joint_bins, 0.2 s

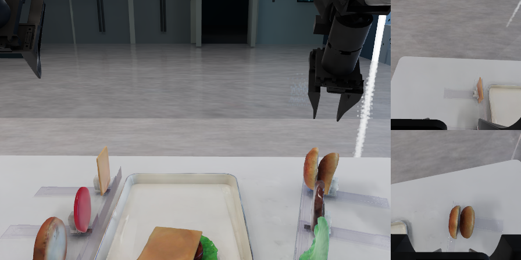R joints 9 98 95 -54 10 20, 397 -257 200, 55 -8 -83, -22 -97 -5, 41. L joints -1 76 88 -53 -1 -1, 338 301 295, 76 0 -65, 1 -100 0, 73. Camera -256 7 413, 94 -1 -35, -1 -100 0

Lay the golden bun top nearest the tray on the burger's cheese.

128 135 132 126 129 132 143 128 128 128 128 128 128 252
